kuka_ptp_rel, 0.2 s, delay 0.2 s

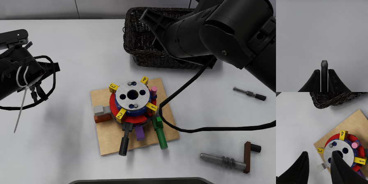R joints 50 90 -94 -16 65 79, 313 -46 315, 54 27 -80, -30 -82 -48, 24. L joints -21 87 -55 39 48 -63, 351 273 150, 48 32 -82, 38 -91 -13, 6. Camera -9 9 698, 50 -1 -87, -1 -100 1

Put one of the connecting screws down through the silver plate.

R: PTP_REL {A1 0.22, A2 -0.12, A3 0.05, A4 -0.20, A5 0.09, A6 -0.05}
R: GRIP(24.3)
L: PTP_REL {A1 -1.61, A2 -0.10, A3 -0.84, A4 1.72, A5 0.74, A6 6.28}
L: GRIP(0.0)
